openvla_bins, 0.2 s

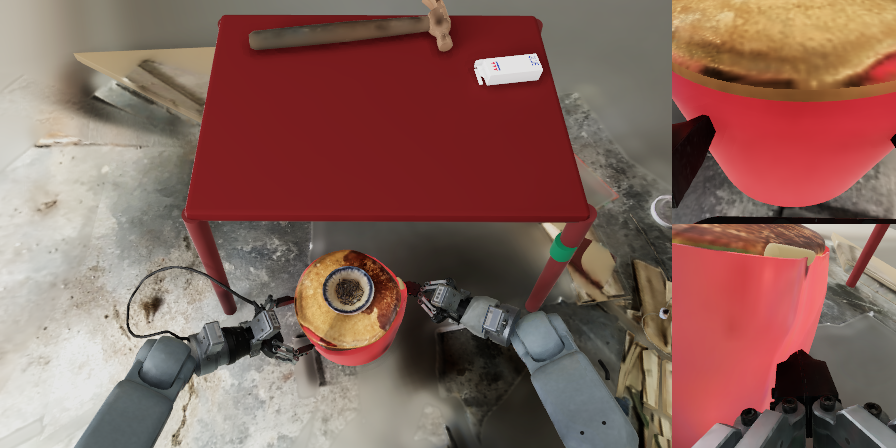R 128 122 1086, -81 -29 51, 39 -92 10, 0. L -48 192 1055, 84 -17 52, 42 81 -41, 97. Camera 1173, 0 -45 -89

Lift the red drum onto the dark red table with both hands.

118 145 120 128 127 124 0 117 146 119 128 126 125 232
